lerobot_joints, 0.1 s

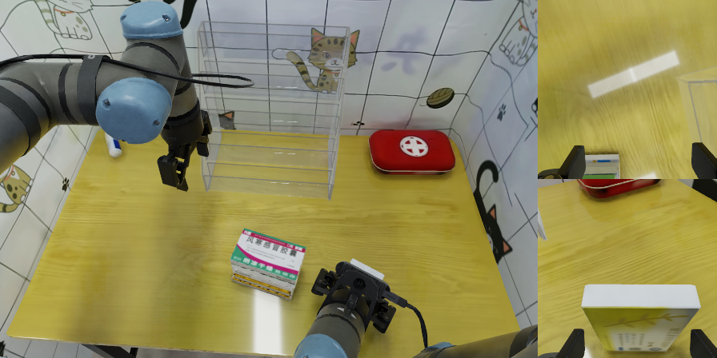R joints 118 -71 153 -204 -129 46, 357 -157 54, 66 -38 -65, -50 -87 0, 86. L joints -89 -96 -101 -74 89 -72, 517 179 202, 0 0 -100, 96 -29 0, 87. Camera 76 6 755, 61 3 -79, 4 -100 -1
{"right_j1.pos": 118.0, "right_j2.pos": -70.6, "right_j3.pos": 153.2, "right_j4.pos": -204.3, "right_j5.pos": -128.7, "right_j6.pos": 45.6, "right_grip.pos": 98, "left_j1.pos": -88.9, "left_j2.pos": -96.0, "left_j3.pos": -101.1, "left_j4.pos": -74.3, "left_j5.pos": 89.0, "left_j6.pos": -72.0, "left_grip.pos": 100}

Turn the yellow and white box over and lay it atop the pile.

{"right_j1.pos": 118.0, "right_j2.pos": -70.7, "right_j3.pos": 153.0, "right_j4.pos": -203.9, "right_j5.pos": -128.8, "right_j6.pos": 45.9, "right_grip.pos": 68, "left_j1.pos": -88.9, "left_j2.pos": -96.0, "left_j3.pos": -101.1, "left_j4.pos": -74.3, "left_j5.pos": 89.0, "left_j6.pos": -72.0, "left_grip.pos": 100}
